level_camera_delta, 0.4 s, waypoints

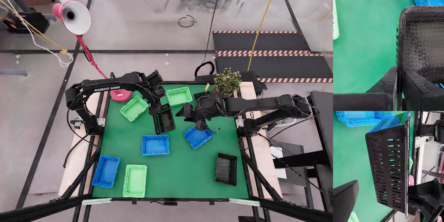R 70 700 268, -81 58 3, -58 -81 1, 79. L -42 758 350, 49 84 -22, 8 -30 -95, 4. Camera 922, -1 92 40, 100 1 0

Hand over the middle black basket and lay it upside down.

R500499500500500500500 L511488488510524488496
